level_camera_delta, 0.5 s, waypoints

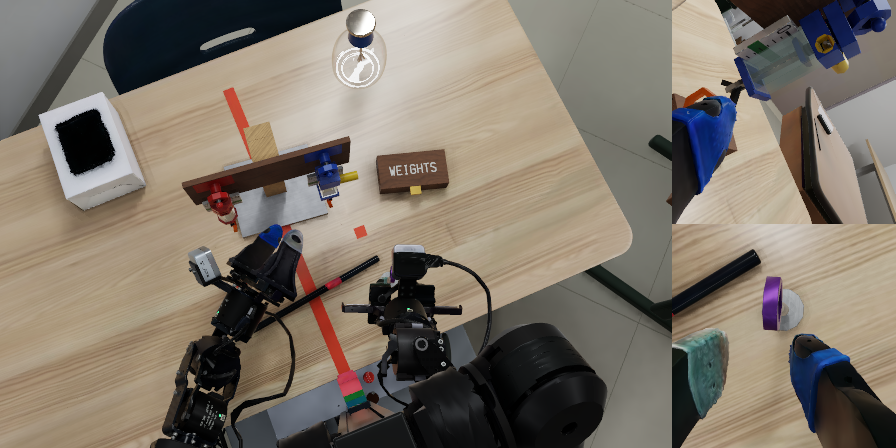R 92 997 149, -5 83 55, 100 6 -1, 23. L -65 888 203, 48 -8 87, 41 -86 -30, 69. Camera 1105, 0 97 23, 100 0 0

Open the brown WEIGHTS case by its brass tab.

R530512563530495498479 L500500500500501500501
